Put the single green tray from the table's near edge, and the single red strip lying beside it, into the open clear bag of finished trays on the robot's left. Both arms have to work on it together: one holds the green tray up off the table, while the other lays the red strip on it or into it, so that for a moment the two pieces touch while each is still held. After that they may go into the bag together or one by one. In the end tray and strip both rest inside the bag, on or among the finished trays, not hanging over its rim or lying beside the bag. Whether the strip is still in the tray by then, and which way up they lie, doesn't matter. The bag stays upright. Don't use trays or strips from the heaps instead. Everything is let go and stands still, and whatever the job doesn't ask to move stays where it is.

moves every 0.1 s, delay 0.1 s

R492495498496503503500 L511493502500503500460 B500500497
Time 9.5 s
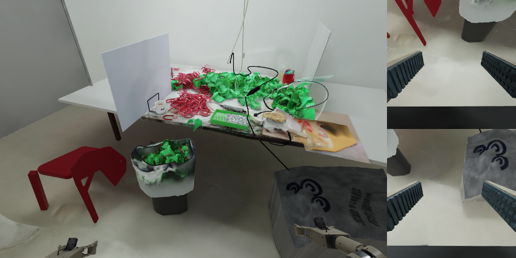C535 R610687346505577564600496498077e615636232 L388704337497575567600501503076e386638220 E500536

R485489495493507506500 L523486505500507500460
R476482495491510508500e492496527 L534478508499510500463
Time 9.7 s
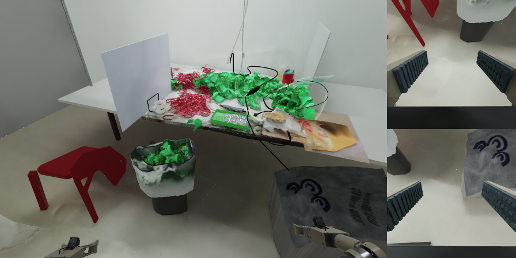C535 R608686345505580560600499494077e614636234 L392702338499575567600501500058e385638221 E500536

R471480493488511510500e489494536 L542472509499512500483
R470477494487511511500 L545470511500513500500
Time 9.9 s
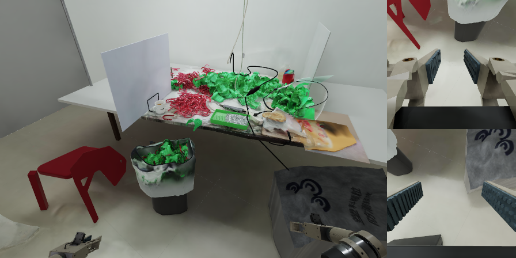C535 R602682343504585553599505486077e611635241 L400697339504575566600501492032e384638224 E500536

R469477494487512511500 L545470511499514500500
R469477494488512511500 L545469510499514500500
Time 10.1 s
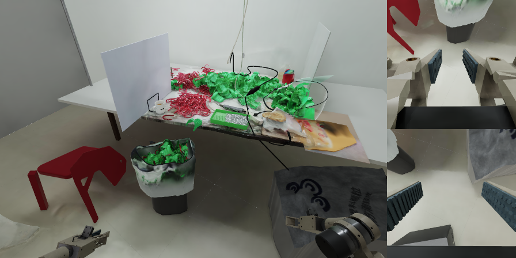C535 R596677341501590543596511476077e606633249 L409691341511576564598501482031e384638229 E500536

R469477493487512511500 L545469511500513501500
R469478493487512511500 L546470511500513501500
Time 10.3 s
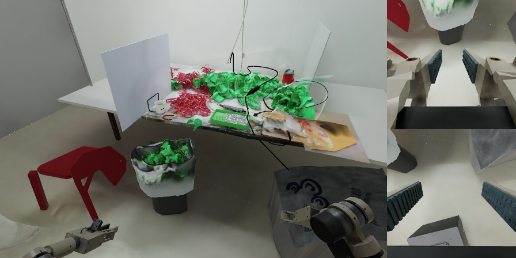C535 R589673339497594534593515465077e601630256 L419684343517576562596502472031e384637235 E500536

R469478494488513511500 L545470511500513500500
R469478493487513511500 L545469511499514500500
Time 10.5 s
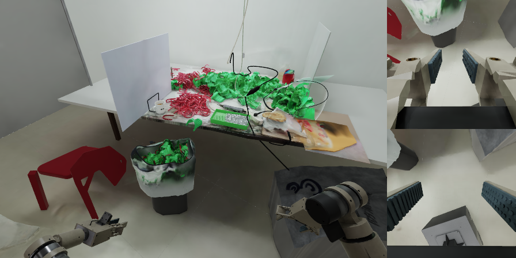C535 R583668337492597525587519455077e595626264 L429678346523577560593502462031e386636242 E500536

R469477493487512511500 L545469511499514500500
R469477492487512511500 L546469511500513500500
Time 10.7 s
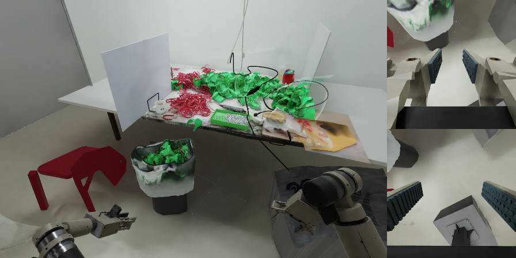C535 R576664335486598516580521444077e591622269 L439671348529578556588501452031e388634251 E500536

R469478492487512511500e494481522 L546469510500513500500
R469478493487512511500e499482520 L545469511500513500500
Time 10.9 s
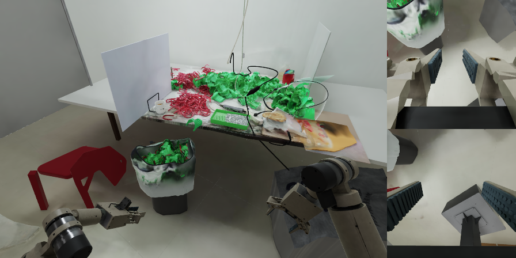C535 R569659333478597507573521435077e588617274 L449665350535578552583501444031e391631259 E500536

R471478493487512510500 L545469511500513500500
R472479493488511510500 L541472509499512500500
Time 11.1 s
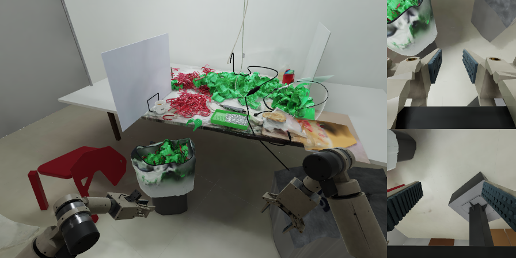C535 R563654332471596500565519426077e587613278 L459659352540578548577501436031e395627267 E500536

R474481493489510509500 L536475509499511500500
R480485494491508507500e505493508 L528480507500508500500
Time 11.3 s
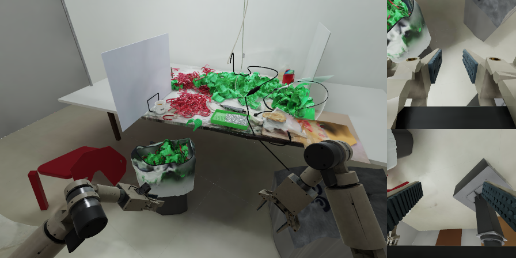C535 R557650330464593494557517419077e585610281 L467653353544578544571500429031e398622274 E500536

R485489496494506506500e511496506 L520485505500506500500
R495495499497503502500 L511493503500504501500
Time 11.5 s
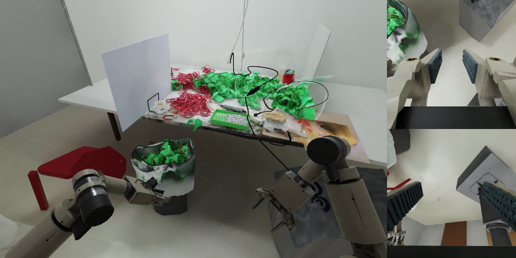C535 R552647329458590490551515415077e586609282 L473649355546578541567500425031e401618278 E500536

L503497502
L500500500
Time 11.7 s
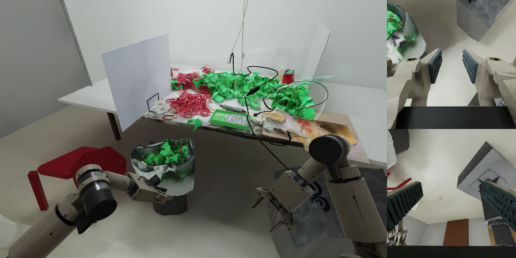C535 R552646329457590490550514414077e587608283 L475648355547579540565500424031e402617280 E500536

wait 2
B505500501
B510500502
B515500502
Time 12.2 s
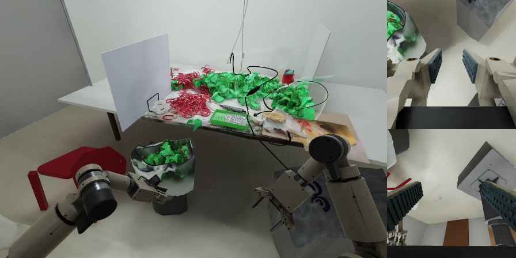C535 R552646329457590490550514414077e587608283 L474648355546579540565501424031e402616280 E500536

B519500502
B520500502
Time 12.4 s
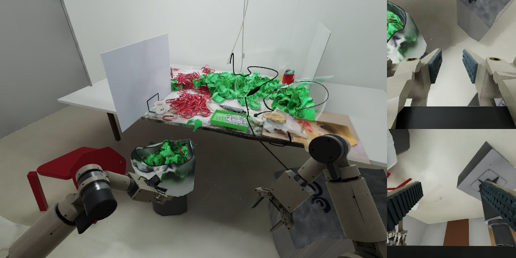C535 R552646329457590490550514414077e587608283 L474648355546579540565501424031e402616280 E500536

B520500502
B520501502
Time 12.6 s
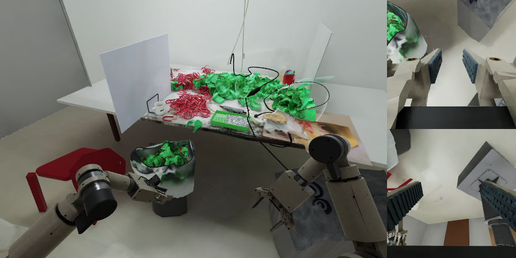C535 R552646329457590490550514414077e587608283 L474648355546579540565501424031e402616280 E500536

B520501502
B520501503
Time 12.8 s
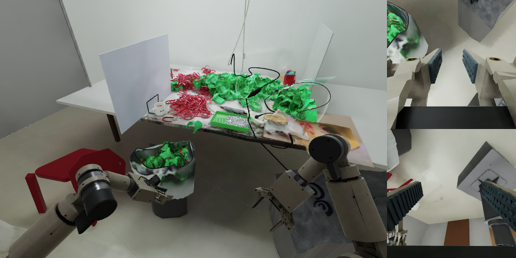C535 R552646329457590490550514414077e587608283 L474648355546579540565501424031e402616280 E500536

B520501503
B520501503
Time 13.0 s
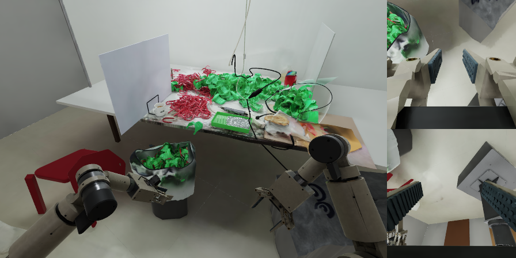C535 R552646329457590490550514414077e587608283 L474648355546579540565501424031e402616280 E500536

B520501502
B520501502
